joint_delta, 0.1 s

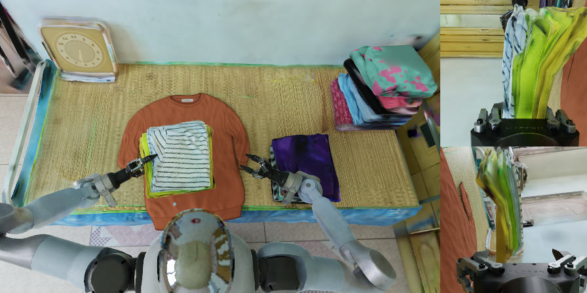R joints -72 24 14 99 -48 45 32, 410 -176 240, 45 89 3, 7 -7 99, 103. L joints 142 17 -60 -102 34 -15 -57, 422 166 240, 50 -87 1, 0 -1 -100, 53. Camera 0 -9 1318, 40 -7 -91, -3 -100 6

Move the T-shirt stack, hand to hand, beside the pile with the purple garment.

R540494462503484488503500 L508538485515487490488461
